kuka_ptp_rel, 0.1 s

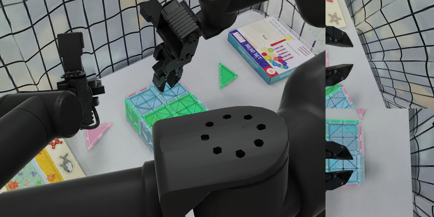R joints -79 -25 100 -85 -146 18 -65, 492 -39 92, 23 0 -97, -3 -100 -1, 24. L joints -79 61 -103 -111 90 15 27, 542 169 160, 69 -32 -64, -42 -91 0, 40. Camera -108 381 872, 53 -36 -77, -56 -83 0

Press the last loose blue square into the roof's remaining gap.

R: PTP_REL {A1 0.03, A2 0.16, A3 0.05, A4 0.43, A5 0.06, A6 0.21, A7 0.22}
R: GRIP(24.4)
